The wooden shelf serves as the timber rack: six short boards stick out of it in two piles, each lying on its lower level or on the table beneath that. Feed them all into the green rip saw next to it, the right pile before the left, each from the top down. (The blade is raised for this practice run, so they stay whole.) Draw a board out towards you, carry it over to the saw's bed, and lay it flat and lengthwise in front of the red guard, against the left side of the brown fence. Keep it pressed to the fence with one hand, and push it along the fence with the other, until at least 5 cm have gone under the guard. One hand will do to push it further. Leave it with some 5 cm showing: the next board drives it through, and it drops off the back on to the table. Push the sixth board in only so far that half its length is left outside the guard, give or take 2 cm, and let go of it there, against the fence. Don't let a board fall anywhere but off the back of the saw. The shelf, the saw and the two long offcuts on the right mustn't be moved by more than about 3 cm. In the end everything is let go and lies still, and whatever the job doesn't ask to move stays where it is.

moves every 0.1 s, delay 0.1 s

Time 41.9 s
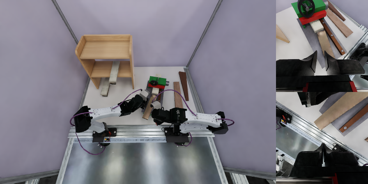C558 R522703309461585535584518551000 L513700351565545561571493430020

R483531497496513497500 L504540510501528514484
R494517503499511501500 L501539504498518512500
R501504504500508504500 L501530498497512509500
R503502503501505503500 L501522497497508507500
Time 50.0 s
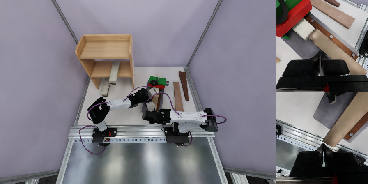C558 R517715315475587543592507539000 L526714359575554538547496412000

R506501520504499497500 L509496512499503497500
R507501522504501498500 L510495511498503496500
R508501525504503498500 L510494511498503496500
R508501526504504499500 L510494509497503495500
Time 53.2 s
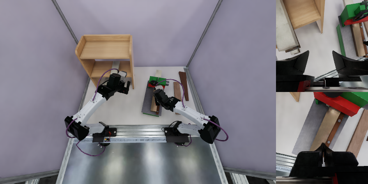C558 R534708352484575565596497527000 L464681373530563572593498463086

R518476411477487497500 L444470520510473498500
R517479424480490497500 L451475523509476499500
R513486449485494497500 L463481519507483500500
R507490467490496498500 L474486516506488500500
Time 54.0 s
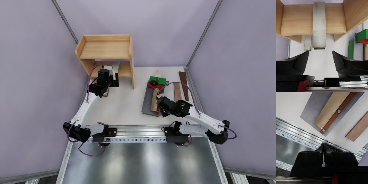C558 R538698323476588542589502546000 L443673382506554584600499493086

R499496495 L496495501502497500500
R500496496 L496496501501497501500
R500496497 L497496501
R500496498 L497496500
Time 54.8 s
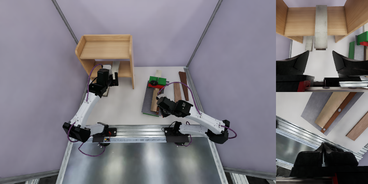C558 R538697322476588541589504545000 L442671383503552585600500496086

L501503499
L501503499
L500503499
L500502499
L500502499
L500502499
R496504502500501499500 L517506497499509500460
R493507504500501498500 L533510495498517500460
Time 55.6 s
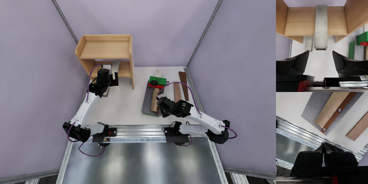C558 R538697322475588541589504545000 L442671383503553585600500497081

R491511505500502497500 L552513493498525500460
R489512507501502497500 L566516492498532500460
R487515508501502497500 L576521493499535501460
R486516509501503498500 L582525493499537501470
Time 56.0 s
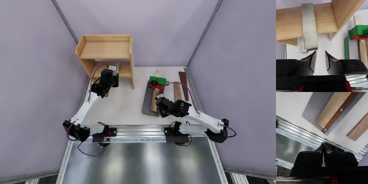C558 R536698322476589540589503545000 L454673381519554582598499478018

R485518509501504498500 L588529492500539500493
R485521509501504497500 L592531491501540500500
R485522509501504497500 L593533490503540499500
R485522509502505498500 L594534488504540498500
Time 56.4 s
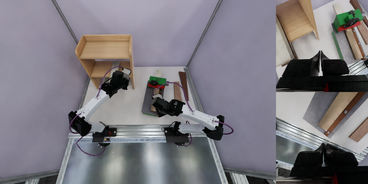C558 R531702323479590538590502544000 L479681379545557569584498447000

R485523509502505498500 L591535487505538496500
R485523509502506498500 L587534486505536495500
R486523510502506498500 L580531485506534494500
R487523511503507498500 L576528485507532493500
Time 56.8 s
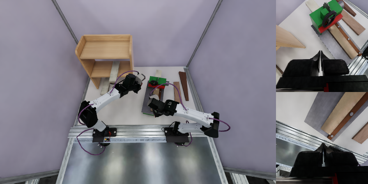C558 R526706324481590539591501542000 L504694376565558550563497422000

R489523512503507498500 L565524485507529493500
R490522512504507498500 L557521487507526493500
R492522513504507498500 L541518490505522495500
R495521514505507498500 L529516493504518497500
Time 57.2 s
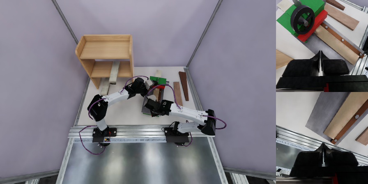C558 R522710327483590540593501537000 L520707373575557533543496410000

R498518513504505497500 L516511496502513499500
R501514511504504497500 L509507499501508499500
R503511509503503497500 L507500499501506498500
R504510507503503497500 L506496499502505498500
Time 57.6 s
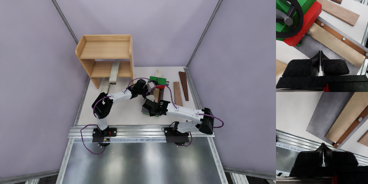C558 R520713329484589542594500535000 L524714372576559526536495407000

R505510506502503496500 L506494498502505497500
R506510505502503496500 L506493498502505497500
R506509506502503496500 L506493499502505497500
R506508504502502497500 L506493498502505497500
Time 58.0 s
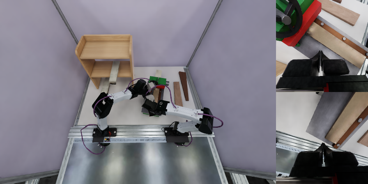C558 R520714329485589543594499534000 L524715372577559526535495407000

R504506503 L506494499502504498500
R502503501 L505495499502503498500
L503497500
hold
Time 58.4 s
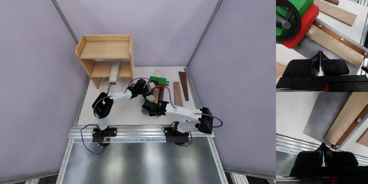C558 R521716330488589544594496533000 L525713371579557524532496405000

hold
hold
L499502500
L499502500
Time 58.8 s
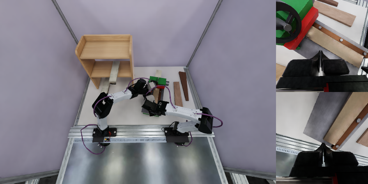C558 R521716330488589545594496533000 L525713372579556524531496405000

L499502500
L499502500
L499502500
L499502500
L499502500
R501500501 L503503505
R501500502501500499500 L508504509501499500500
R501501502501499499500 L511503508
R500501501501497498500 L513499506501499498500
R501500502501497498500 L508495504502499498500
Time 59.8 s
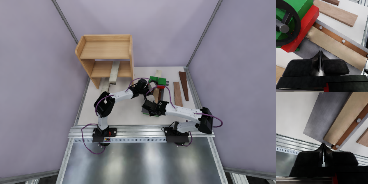C558 R521716330488589545594496533000 L527715373579557523531496405000

R501500501 L506495503
R501500502 L504495501
L504495501
L504496501
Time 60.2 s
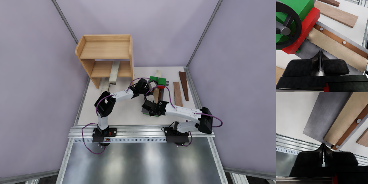C558 R521716330488589545594495534000 L528715374579556524531496405000

L504496501
R501499507502505501500 L506496500
R503499513504511502500 L508497500
R504498517506515503500 L507497500
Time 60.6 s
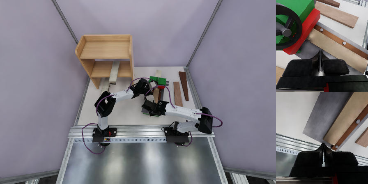C558 R521716331489588545594494534000 L529714374579555525531497405000

R505497518508516503500 L505499500500498499500
R505496519509517503500 L505499499
R507495523512518502500 L506498498
R508495528514519501500 L506498497499501499500
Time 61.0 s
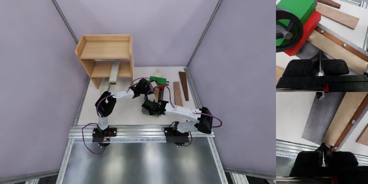C558 R522715334492586550597495524000 L529714375579555527533498406000

R509494532515520501500 L507498497499502498500
R511494535517521501500 L505498497498504497500
R511493538518521501500 L503498496496506496500
R511491541519521501500 L503496495493510493500
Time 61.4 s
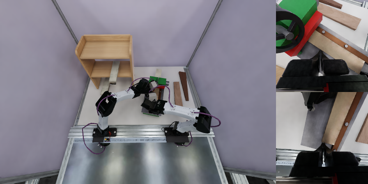C558 R523715339499582557599494510000 L530715376578555528534498406000

R511491543519520501500 L503495496490513490500
R512491547520521502500 L499493497487515487500
R513491551520521502500 L495492496484517485500
R514491554519519502500 L478492493486516489500
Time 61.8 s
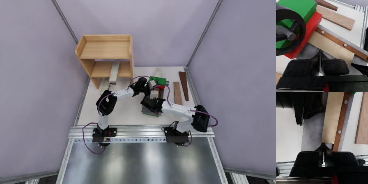C558 R525715349509574567600493494000 L530715376584552518527489404000

R514493554518517502500 L463493492490515494500
R512493552515513503500 L449490493497506503500
R510493550512509503500 L439489492501499511500
R509495545508505503500 L429480484502490517540
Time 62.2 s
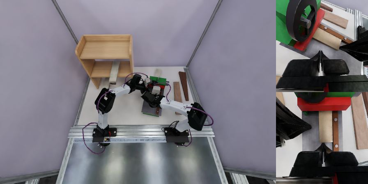C558 R529715364519565574597497477000 L521714380587548508520481404000

R509497542506502503500 L423473482502483520540
R508497531503500502500 L416472478499475521540
R506498522 L409477476496468522540
R499497499493491502500 L405482474492461521540
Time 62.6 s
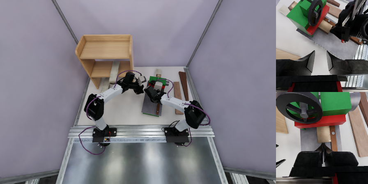C558 R534715375523561576596499472000 L503701377578557524536491407047

R492495481485484502500 L404484473490457518534
R495491452478478500500 L405482476491453513511
R500482429473474499500 L406480480493450509505
R504471411473471500500 L410478487497450504500
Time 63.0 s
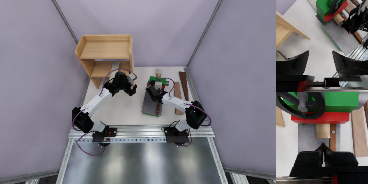C558 R535716370517570570598494483000 L481688373558564551568497427086

R505467400473468500500 L414475494500450501500
R506468397474466501500 L421474506505454498500
R509471397475465501500 L427473516508457497500
R509474410480468503500 L437477523509463498500
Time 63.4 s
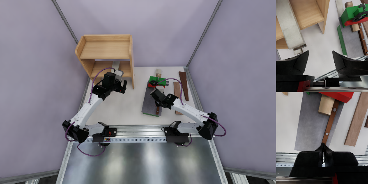C558 R536705345497582557599494513000 L459677373531560573593498462086

R508476422484471504500 L445480526509468499500
R505482447490479504500 L461485522507478499500
R501487466494485504500 L474490518504485499500
R500492481496492503500 L485495511502491500500
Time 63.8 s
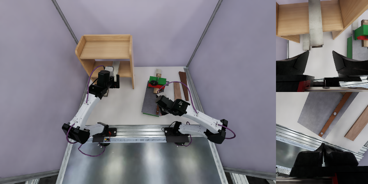C558 R538699326481588544592500539000 L445673380510555583599499489086

R498494488497495502500 L491497505501494500500
R498494491498497503500 L492497502501496500500
R498494492498497503500 L493496501502497500500
R498493493498498503500 L493496501502497500500
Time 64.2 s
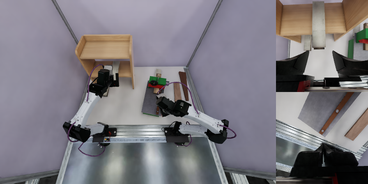C558 R538699324479588543590500543000 L443672382507555584600499493086

R498494493498498503500 L493497501502497500500
R498494494498498503500 L494497500501497500500
R497495495499498503500 L495498499
R498496497 L497498499
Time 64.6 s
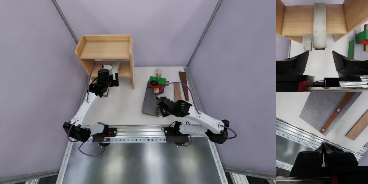C558 R538698322477588541590503544000 L442672382505554584600499494086

R499499499 L498498499
L499498498
L500499498
L500499498
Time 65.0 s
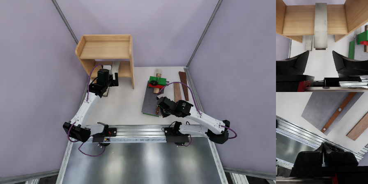C558 R538697322475588540589504545000 L442672382504554584600499496086

L500499498
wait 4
L503500514502502500500
L505500527504504500500
L505505541504504500500
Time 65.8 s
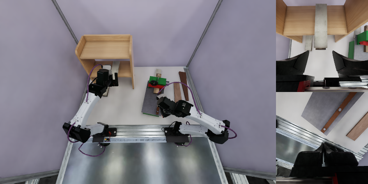C558 R538697322475588540589504545000 L441671383504553585600499496086

L505512551503504500500
L506516547501504501500
L505514540501504501500
L505510527500503500500
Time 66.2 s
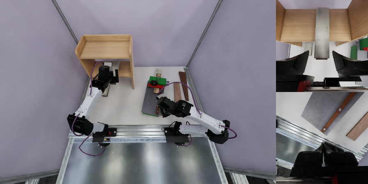C558 R538697322475588540589504545000 L441676394503553585600499497086

L504507519500502500500
L504505512
L504504508
L504504507500502500483
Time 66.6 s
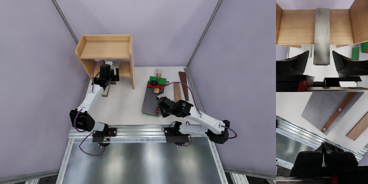C558 R538697322475588540589504545000 L441678398503554584600499497086

L504503507501502500483
L504503506501502500487
L504503506
L504504505
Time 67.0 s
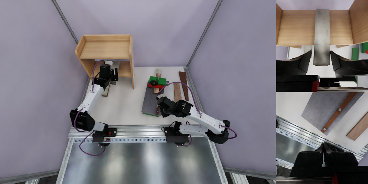C558 R538697322475588540589504545000 L441677399503553585600499497070

L503505504
L502504502
L501502500499501500477
L500501499499501500477
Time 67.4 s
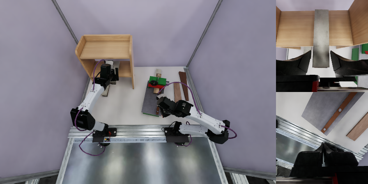C558 R538697322475588540589504545000 L442678400504553585600499496067

L500501499499500500483
L499501499499500500488
L499501499499500500488
L500501499499500500488
L499491496
L499481493
L499482493
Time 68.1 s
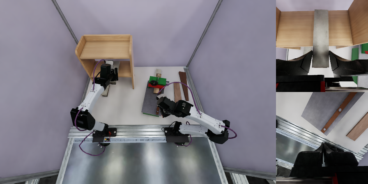C558 R538697322475588540589504545000 L442678400505554584600499495060

L499484495
L499491497
L499495497
L500492499
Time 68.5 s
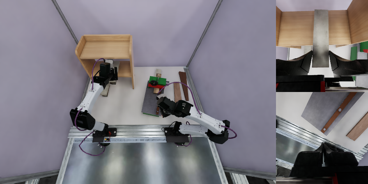C558 R538697322475588540589504545000 L442676399505555583600499495060

L500491500
L500491500503500500490
L500491500503500499490
L500493500
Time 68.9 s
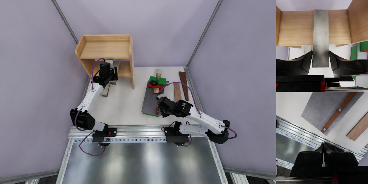C558 R538697322475588540589504545000 L442676399505555583600499495060

L500493500
L500493500
L500493500
L500493500
L500494500
L500495500
L501498501
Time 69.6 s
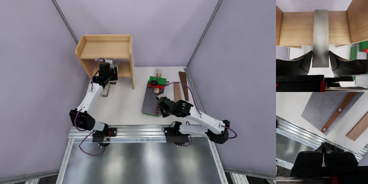C558 R538697322475588540589504545000 L442674398505554584600499495060

hold
L500501502
hold
L500502501
